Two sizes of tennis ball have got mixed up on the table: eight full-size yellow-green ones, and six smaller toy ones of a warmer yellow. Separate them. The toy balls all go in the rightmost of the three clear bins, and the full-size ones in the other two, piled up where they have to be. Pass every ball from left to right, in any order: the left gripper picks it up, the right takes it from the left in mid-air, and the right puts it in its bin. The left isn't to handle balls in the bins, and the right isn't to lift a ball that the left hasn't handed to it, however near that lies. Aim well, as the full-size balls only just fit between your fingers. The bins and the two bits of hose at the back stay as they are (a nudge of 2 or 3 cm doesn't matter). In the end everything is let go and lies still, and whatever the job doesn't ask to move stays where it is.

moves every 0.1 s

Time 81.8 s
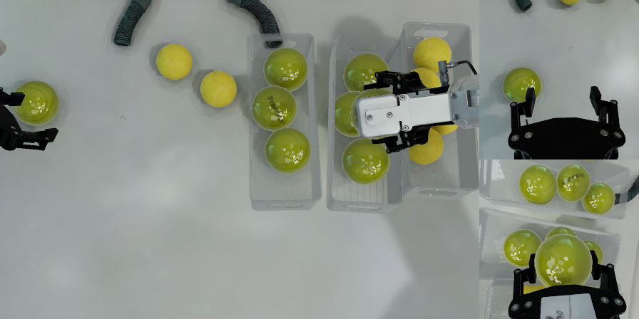C573 R543681318454585525484465592063e600609229 L425688321547579539572491431070e390623218

R510515503500503497490 L452533524504491511500
R502509500 L476529517503494508500
R501504500 L491524510501496505500
L500513505
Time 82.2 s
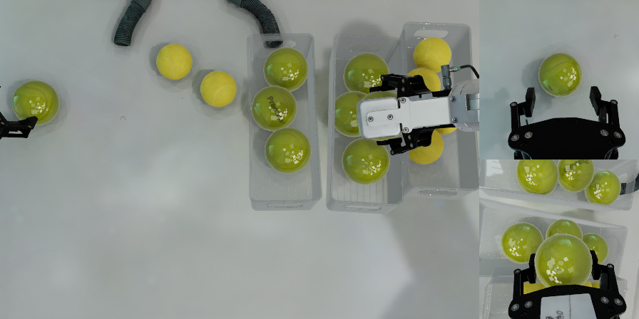C573 R545684319455586525485465593063e600610230 L417697328537581545577500437070e393626221

L500505501
L498502500
L498502500
L498502500
L498502500
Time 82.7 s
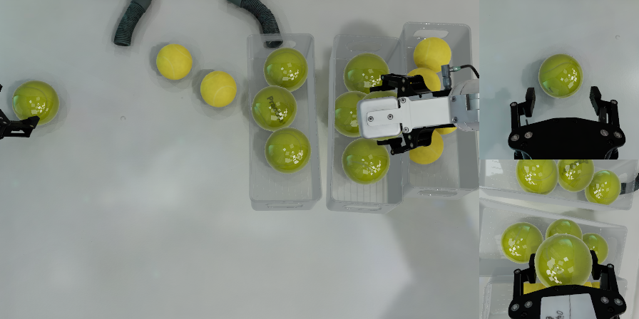C573 R545684319455586525485465593063e600610230 L417698328537581545578500437070e393627221

L499502500
hold
hold
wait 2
R499505499 L502506503
